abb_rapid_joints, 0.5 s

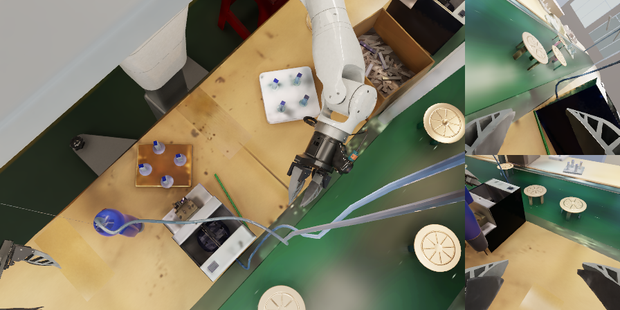R joints -148 -44 169 -101 34 27 79, 255 -498 217, 68 43 -60, 52 -85 -2, 79. L joints 48 -49 -34 -87 -97 37 -12, 490 -19 104, 29 -89 -35, -48 -45 75, 55. Camera 457 -199 968, -17 17 -97, 72 70 0
T_ROB_R: MoveAbsJ [-147.6,-44.2,169.5,-101.3,33.8,27.5,79.4], vmax, fine, tool0;
T_ROB_R: g_MoveTo 78.8;
T_ROB_L: MoveAbsJ [47.8,-48.8,-34.0,-87.0,-96.7,36.7,-11.6], vmax, fine, tool0;
T_ROB_L: g_MoveTo 55.4;

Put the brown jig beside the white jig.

T_ROB_L: MoveAbsJ [40.0,-44.5,-22.4,-90.6,-62.9,29.2,-43.5], vmax, fine, tool0;
T_ROB_L: g_MoveTo 45.4;
